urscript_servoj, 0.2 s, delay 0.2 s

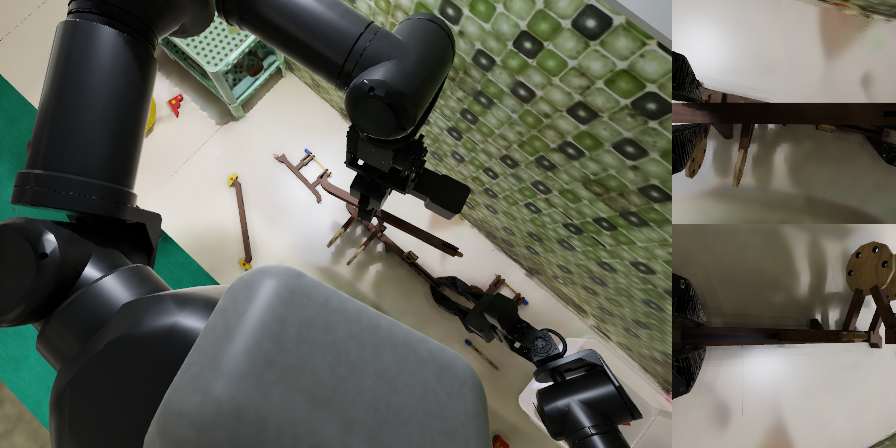R joints 119 -114 -74 -101 -34 -5 31, 308 -145 13, -1 71 -71, 100 0 -1, 16. L joints 81 144 82 -115 108 77 12, 307 75 175, -8 -14 -99, -97 -21 11, 16. Camera 160 37 851, 11 10 -99, 67 -74 0
servoj([2.0736, -1.9879, -1.2858, -1.7621, -0.5876, -0.0907, 0.5447]) # right
rq_move(211) # right
servoj([1.4213, 2.5213, 1.4358, -2.0131, 1.8912, 1.3492, 0.2030]) # left
rq_move(211) # left

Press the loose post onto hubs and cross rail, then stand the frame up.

rq_move(255) # right
servoj([1.3727, 2.8909, 1.2610, -1.8744, 1.8106, 1.2874, 0.1885]) # left
rq_move(255) # left
